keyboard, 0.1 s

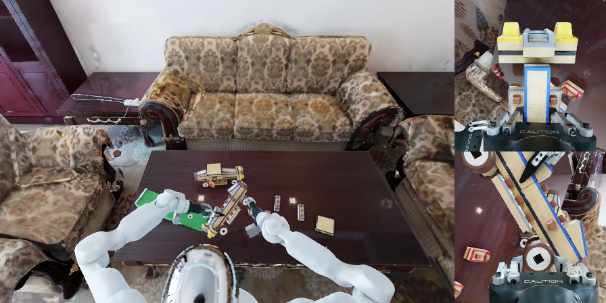R 72 1022 652, -31 51 80, -33 -85 42, 51. L -55 1081 618, 88 47 5, -32 51 80, 31. Camera 1262, -2 71 70, 100 3 0

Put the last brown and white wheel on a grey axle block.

R> d1 r1 x41 L> x31
